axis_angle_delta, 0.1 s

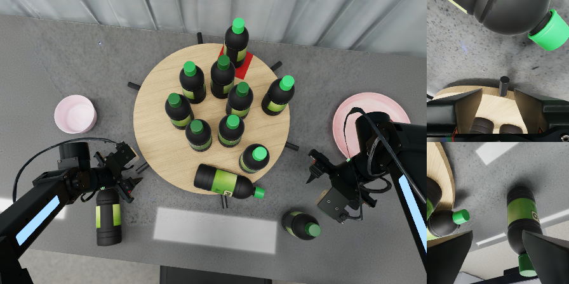R 324 -244 185, -29 32 -90, -67 -74 -5, 57. L 369 228 62, 17 -48 -86, 74 64 -21, 47. Camera 314 1 853, 18 1 -98, 0 -100 -1

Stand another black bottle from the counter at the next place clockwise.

right position: 6.0 -0.8 -2.9; rotation: 0.26 -0.22 -0.94 17.2; gripper: 5.8
left position: 0.6 0.5 0.3; rotation: -0.01 -0.68 -0.73 2.8; gripper: 4.8
